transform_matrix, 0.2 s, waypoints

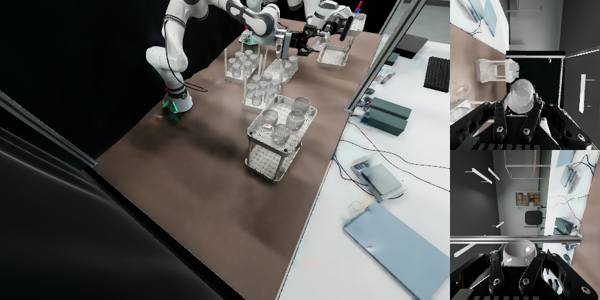R 697 -118 402, 99 13 0, 0 0 -100, 68. L 691 -57 402, 1 -100 0, 0 0 100, 60. Camera 854 -1148 861, -37 44 -82, 83 56 -7
right matrix: 0.129 -0.005 0.992 0.697 -0.992 0.000 0.129 -0.118 0.000 -1.000 -0.005 0.402; gripper: 0.068
left matrix: 1.000 -0.002 0.014 0.691 0.014 0.000 -1.000 -0.057 0.002 1.000 0.000 0.402; gripper: 0.060

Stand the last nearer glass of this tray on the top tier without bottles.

right matrix: 0.128 -0.006 0.992 0.684 -0.992 0.001 0.128 -0.126 -0.002 -1.000 -0.006 0.402; gripper: 0.028
left matrix: 1.000 0.001 0.015 0.686 0.015 0.004 -1.000 -0.041 -0.001 1.000 0.004 0.402; gripper: 0.079
